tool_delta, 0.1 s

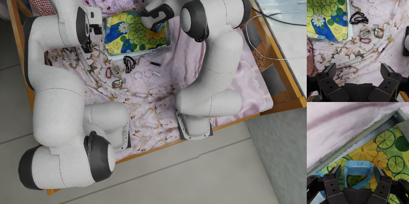R 30 1170 632, 15 99 -8, -50 1 -87, 64. L -270 875 402, -2 100 -1, 12 -1 -99, 85. Camera 1214, 0 99 16, 100 0 0

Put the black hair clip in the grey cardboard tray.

R509505473500500499499
